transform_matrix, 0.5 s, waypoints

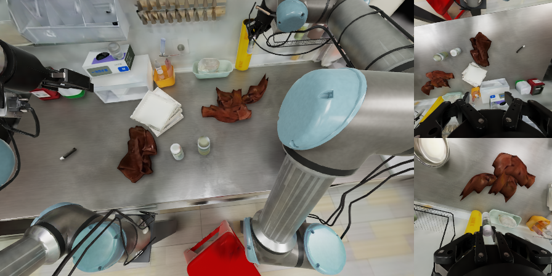R 793 -188 281, 37 15 -92, -37 93 0, 25. L 376 357 415, 47 -1 -88, 3 100 1, 87. Camera 77 10 746, 43 1 -90, 1 -100 0
right matrix: -0.853 -0.372 0.366 0.793 -0.342 0.928 0.148 -0.188 -0.395 0.001 -0.919 0.281; gripper: 0.025
left matrix: -0.882 0.030 0.471 0.376 0.029 1.000 -0.008 0.357 -0.471 0.007 -0.882 0.415; gripper: 0.087

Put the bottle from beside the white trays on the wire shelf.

right matrix: -0.883 -0.279 0.377 0.833 -0.255 0.960 0.113 -0.321 -0.393 0.003 -0.919 0.337; gripper: 0.000
left matrix: -0.882 0.031 0.471 0.375 0.030 1.000 -0.008 0.357 -0.471 0.007 -0.882 0.416
